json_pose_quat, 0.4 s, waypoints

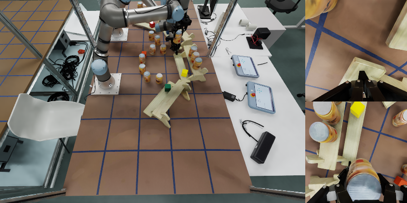R 640 -85 296, 0 0 -100, -95 -32 0, 64. L 669 -29 58, 26 -39 -88, 84 54 1, 0. Camera 428 -1130 1005, -1 49 -87, 100 0 -1
{"right": {"position": [0.640, -0.085, 0.296], "rotation": [0.002, 0.812, -0.584, -0.001], "gripper": 0.064}, "left": {"position": [0.669, -0.029, 0.058], "rotation": [0.213, 0.468, 0.850, -0.113], "gripper": 0.000}}

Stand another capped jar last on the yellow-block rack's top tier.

{"right": {"position": [0.768, -0.077, 0.204], "rotation": [0.001, 0.754, -0.657, 0.000], "gripper": 0.024}, "left": {"position": [0.668, -0.028, 0.056], "rotation": [0.210, 0.467, 0.851, -0.115]}}
